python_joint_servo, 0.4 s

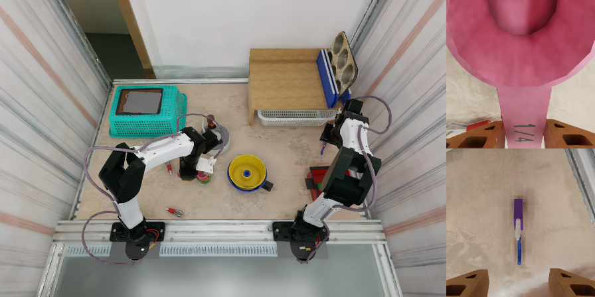R joints -24 95 71 -46 -1 0, 340 -456 102, 30 -13 -95, -41 -91 -1, 37. L joints -45 103 73 -71 -9 40, 214 129 63, -3 26 -96, -100 -8 1, 23. Camera -168 -28 960, 48 1 -88, 0 -100 -1
right.servo_j([-0.412, 1.659, 1.232, -0.810, -0.014, 0.008])
right.gripper.move(0.037)
left.servo_j([-0.789, 1.804, 1.273, -1.242, -0.163, 0.693])
left.gripper.move(0.023)

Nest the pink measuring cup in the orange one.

right.gripper.move(0.036)
left.servo_j([-0.788, 1.803, 1.259, -1.205, -0.166, 0.693])
left.gripper.move(0.000)
